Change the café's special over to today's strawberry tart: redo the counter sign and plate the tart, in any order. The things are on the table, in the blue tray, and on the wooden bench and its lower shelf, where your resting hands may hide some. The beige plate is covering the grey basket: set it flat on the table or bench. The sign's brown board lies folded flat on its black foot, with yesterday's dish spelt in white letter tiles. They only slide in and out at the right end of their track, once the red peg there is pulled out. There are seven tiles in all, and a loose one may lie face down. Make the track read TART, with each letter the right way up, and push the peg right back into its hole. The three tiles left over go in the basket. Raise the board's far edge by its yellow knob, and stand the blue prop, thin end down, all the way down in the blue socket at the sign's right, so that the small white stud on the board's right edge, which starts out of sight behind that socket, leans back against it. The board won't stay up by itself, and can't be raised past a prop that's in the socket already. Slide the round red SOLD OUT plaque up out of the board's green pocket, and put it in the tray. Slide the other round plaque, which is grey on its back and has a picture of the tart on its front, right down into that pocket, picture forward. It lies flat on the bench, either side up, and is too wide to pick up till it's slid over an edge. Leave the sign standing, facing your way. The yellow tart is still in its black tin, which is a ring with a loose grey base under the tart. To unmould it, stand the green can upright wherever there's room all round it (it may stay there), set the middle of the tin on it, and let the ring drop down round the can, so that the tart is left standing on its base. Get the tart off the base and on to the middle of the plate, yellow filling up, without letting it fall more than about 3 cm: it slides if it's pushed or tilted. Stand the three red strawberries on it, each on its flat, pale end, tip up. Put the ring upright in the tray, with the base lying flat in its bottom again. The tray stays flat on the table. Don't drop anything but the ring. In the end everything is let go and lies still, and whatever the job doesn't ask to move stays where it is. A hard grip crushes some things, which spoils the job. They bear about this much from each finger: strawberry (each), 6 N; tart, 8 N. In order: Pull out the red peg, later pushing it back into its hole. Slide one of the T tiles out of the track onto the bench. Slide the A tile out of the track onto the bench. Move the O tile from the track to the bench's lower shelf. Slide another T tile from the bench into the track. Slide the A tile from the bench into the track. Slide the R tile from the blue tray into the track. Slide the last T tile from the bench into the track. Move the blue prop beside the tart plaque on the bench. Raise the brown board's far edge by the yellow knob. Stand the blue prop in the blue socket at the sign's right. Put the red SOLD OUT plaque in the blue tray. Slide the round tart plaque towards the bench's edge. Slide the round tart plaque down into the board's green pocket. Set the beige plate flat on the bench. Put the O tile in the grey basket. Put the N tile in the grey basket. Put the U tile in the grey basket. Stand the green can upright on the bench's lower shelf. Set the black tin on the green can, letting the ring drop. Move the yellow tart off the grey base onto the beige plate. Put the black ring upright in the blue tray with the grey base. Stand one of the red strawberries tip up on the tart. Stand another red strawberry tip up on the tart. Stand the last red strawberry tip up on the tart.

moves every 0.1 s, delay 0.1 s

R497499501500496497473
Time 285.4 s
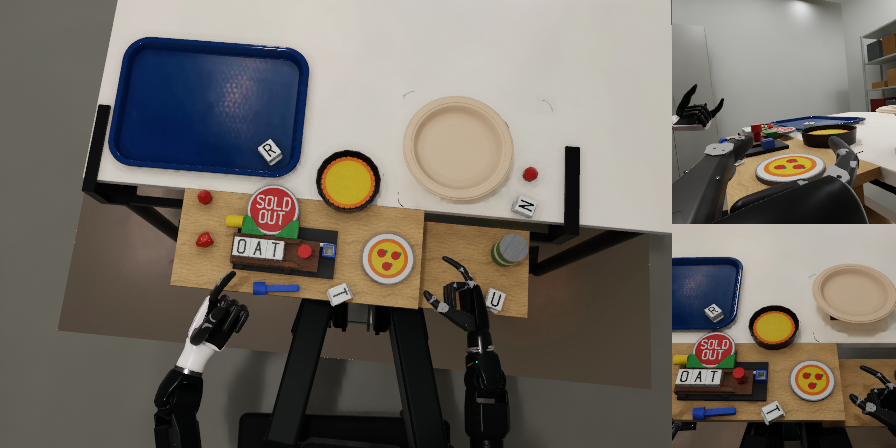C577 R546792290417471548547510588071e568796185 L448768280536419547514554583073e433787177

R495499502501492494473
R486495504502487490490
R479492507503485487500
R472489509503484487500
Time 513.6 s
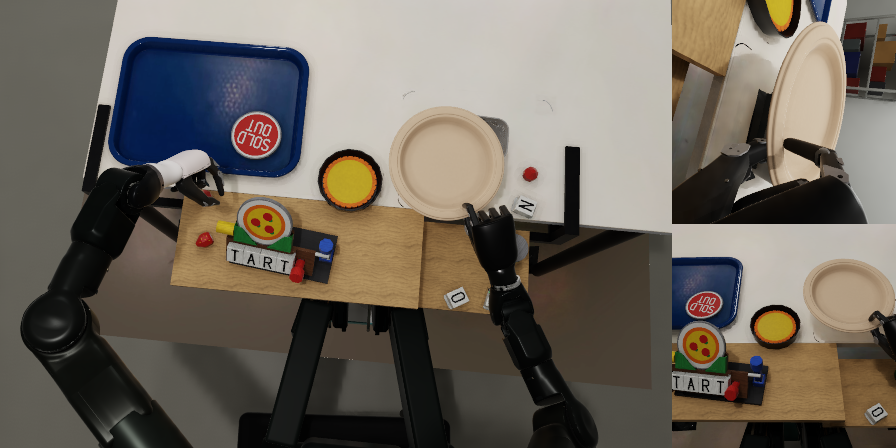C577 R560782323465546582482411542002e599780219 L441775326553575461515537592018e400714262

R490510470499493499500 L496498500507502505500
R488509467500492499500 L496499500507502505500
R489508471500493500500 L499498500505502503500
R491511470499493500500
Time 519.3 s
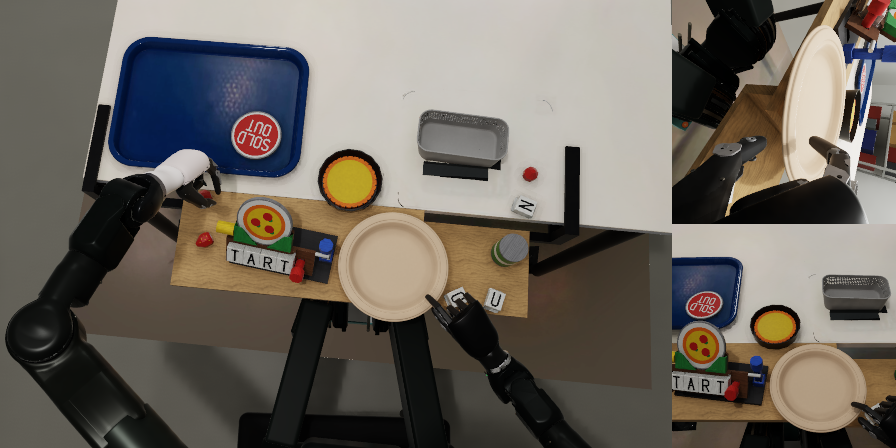C577 R547805278440556557464418544046e611777196 L440775326546583468517527595019e397712259

R518497496484501497500
R516495501483501497500
R515494504483500496500e521476510
R514494507484500496500e520476515
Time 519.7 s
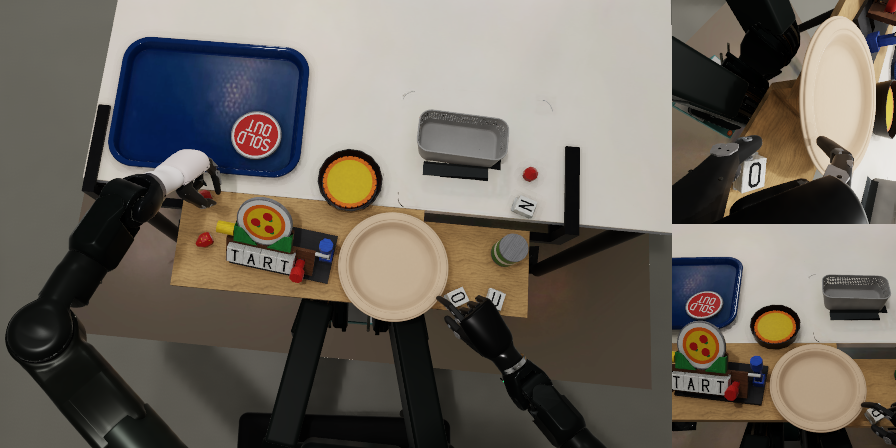C577 R554806275443572539463435566053e620770194 L440775326546583468517527595019e397712259

R515494509485501495500
R514496509484501496500
R513497509484501496500
R513499511484501496500
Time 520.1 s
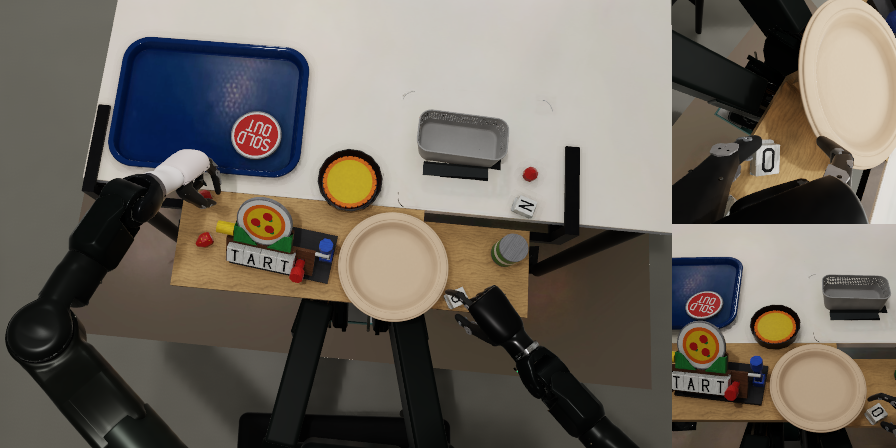C577 R558806277446581522461453579053e624763199 L440775326546583468517527595019e397712259

R513501512484501496500
R512504512483501496500
R511506512483501496500
R508509512485501497500
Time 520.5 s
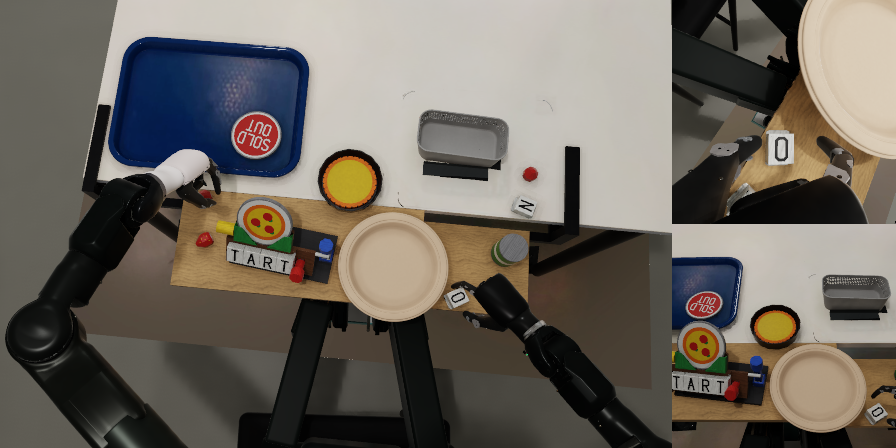C577 R562808280451587498460480589053e626758208 L440775326546583468517527595019e397712259

R506510511488501497500
R504510509490501498500
R500506505495501500500
R499505504497501500500
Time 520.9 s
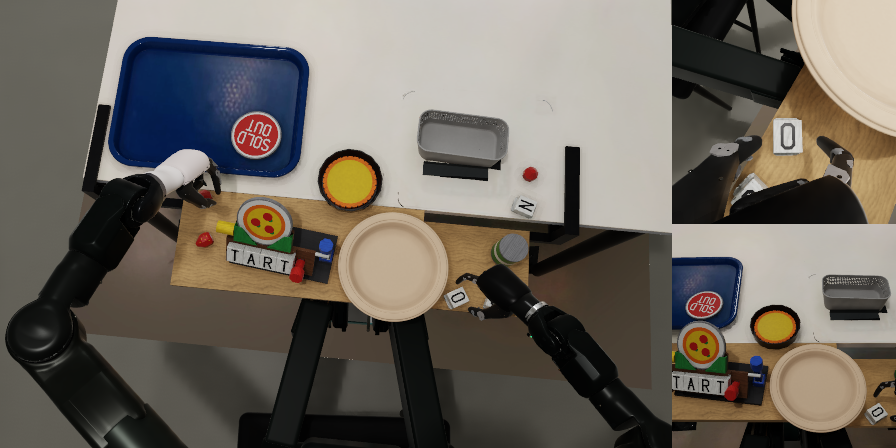C577 R565812283453587487460493592053e625757214 L440775326546583468517527595019e397712259

R499507501497500500500e498499507
R499508501496500500500
R500507502497500499500
R499506502497500500500
